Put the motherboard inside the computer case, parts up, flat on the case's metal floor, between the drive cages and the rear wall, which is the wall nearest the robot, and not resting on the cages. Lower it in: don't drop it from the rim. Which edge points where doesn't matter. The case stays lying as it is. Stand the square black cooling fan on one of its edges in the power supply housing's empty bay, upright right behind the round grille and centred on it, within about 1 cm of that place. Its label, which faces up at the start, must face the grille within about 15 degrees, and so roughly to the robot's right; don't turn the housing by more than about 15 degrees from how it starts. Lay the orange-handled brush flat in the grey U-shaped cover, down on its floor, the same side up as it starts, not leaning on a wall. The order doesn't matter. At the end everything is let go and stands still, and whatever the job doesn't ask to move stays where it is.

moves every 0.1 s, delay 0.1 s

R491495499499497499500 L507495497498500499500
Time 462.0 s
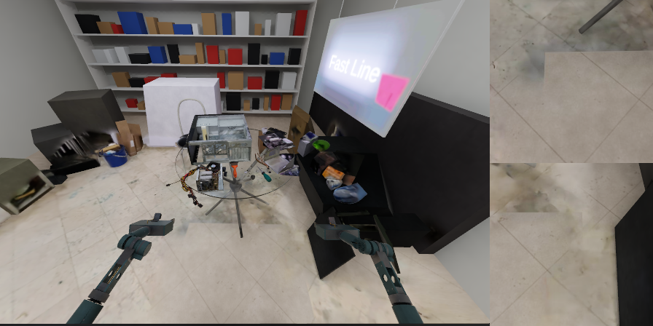C537 R604690376500569572600501499080e607642238 L399687381501569573600501497080e393642243 E500537

R479488498498494500500 L508488494496499499500
R464477496497488499500 L522477490494498498500
R452469494496483497500 L532469486491497497500
R445463495496480496500 L540462486490497496500
R443462495495480497500 L542460485490497496500
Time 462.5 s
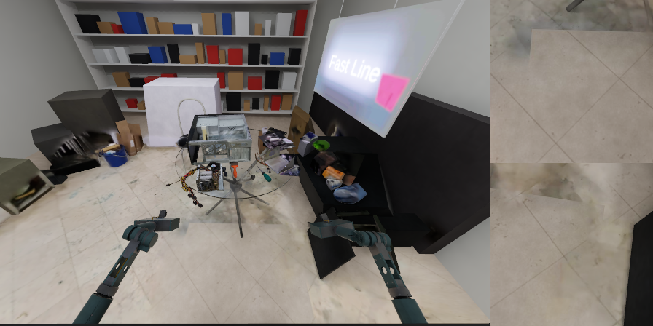C537 R587679373488575565598497522080e609641244 L413675374502578562600496501080e400642249 E500537

R442461494495480497500 L543459485490497496500e516497531
R441460494495480497500 L543460484490497495500e510494536
R441460494495479497500 L541460485490498496500
R441460495496479497500 L543460485489498496500
R442460495496480497500 L544459485489497496500e521485542
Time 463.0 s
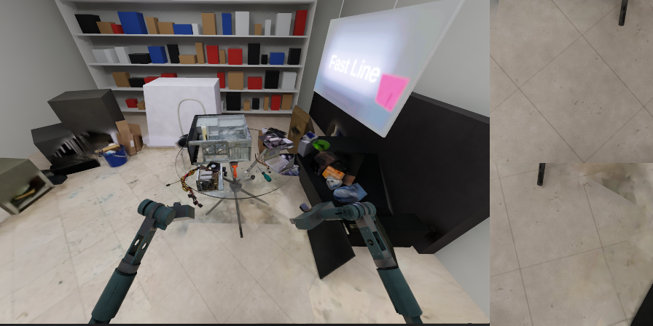C537 R559660370473583548583494555080e607637264 L437655364506589544599489508080e414638265 E500537

R441459494495480497500 L543459484490497495500e516482542
R440459493495479497500e477476553 L540460485490497496500
R440459493495479497500e473472551 L543461484489497496500
R443461493495480497500 L542463485490498496500e524474534
R444462493496480498500 L539465486490498496500e504475539
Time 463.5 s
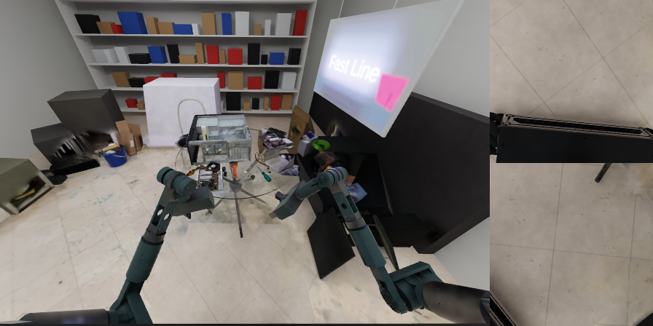C537 R530642366466590527558498581080e597626288 L463634354513596525597483516080e428628283 E500537

R458471495497485499500 L524474491493498498500
R470479496498490499500 L514482496496498499500
R484490496499495500500 L506493497e495494510
R493496498 Le493500504
R495498498 L495501501
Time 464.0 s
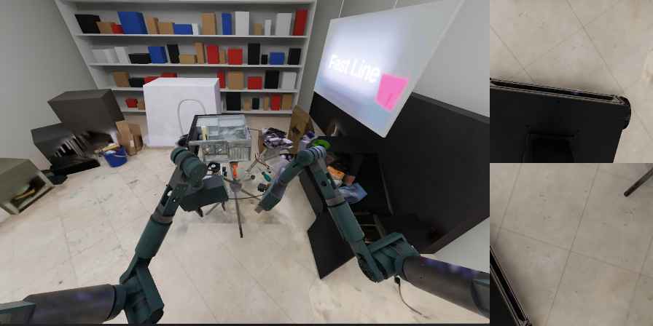C537 R518633365464592518545500589080e587617299 L471627351514597517596482519080e430621293 E500537

R496498498 L496501501
R496498498 L496501500
R496499498 L498501500
R497499499
R498499499
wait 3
B505501501
B510502501
B515503501
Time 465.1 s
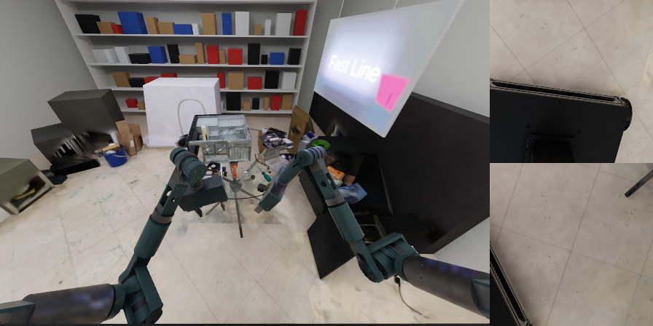C537 R518633365464592518545500589080e587617300 L470627352514597518596482519080e429621294 E500537

B518503500
B518504500
B518504500
B518504500
B518504500
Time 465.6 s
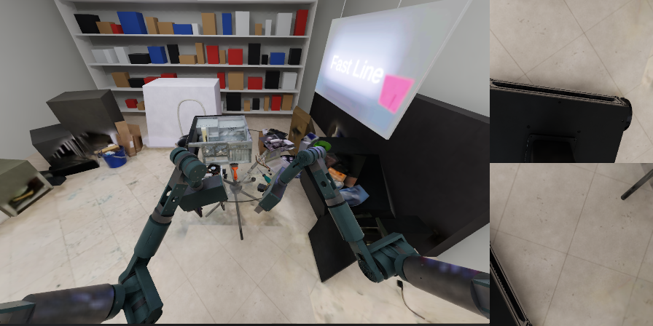C537 R514638364464592517543500590080e584623299 L467632350514597518596482521080e427626291 E500537

B519504500
B519504500
B519504501
B519504500
B518505500
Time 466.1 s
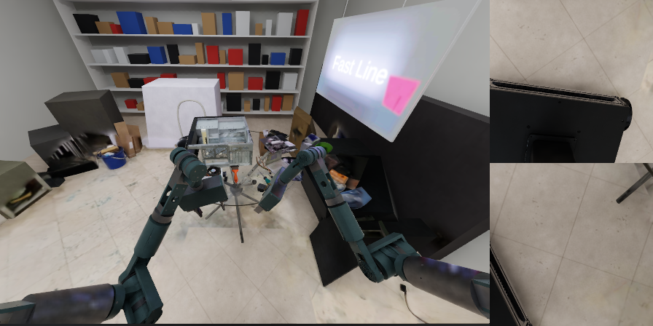C538 R519640360464592518546500589080e588624293 L472634347514597518597482519080e430628289 E500537

B518505500
B518505500
B519504500
B519504500
B519504500
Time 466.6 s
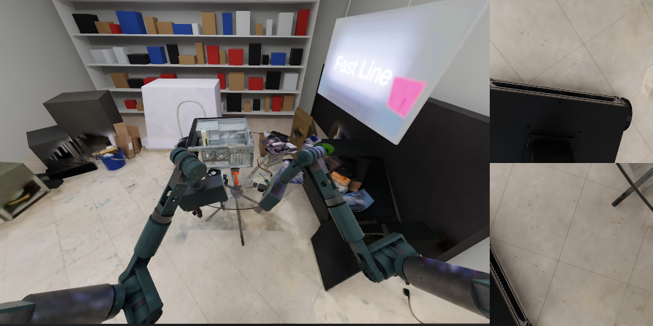C537 R518634360464592517543500590080e588619295 L471628346514597518596482521080e431622287 E500537

B519504501
B518504500
B518504500
B518504500
B518504500
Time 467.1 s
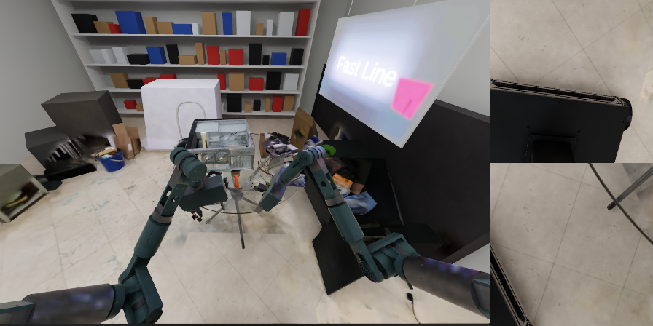C538 R518640361464592518545500589080e587625294 L471634347514597518596482520080e430628289 E500537

B519504500
B519505500
B519505500
B519505500
B518504500
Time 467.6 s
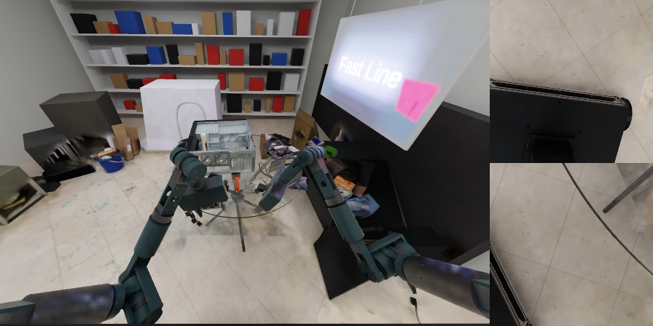C537 R517637364464592518544500590080e586621298 L469631349514597518596482520080e429625291 E500537

B518504500
B518504500
B519504500
B519504500
B519504500
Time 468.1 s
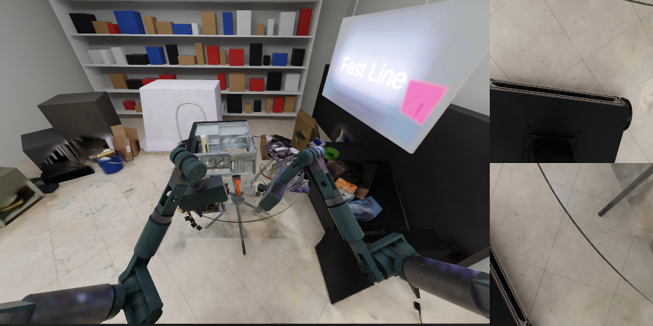C538 R519639362464592518544500590080e589623297 L472633348514597518596482520080e431627290 E500537

B519504500
B518504501
B518505501
B518505500
B519505500
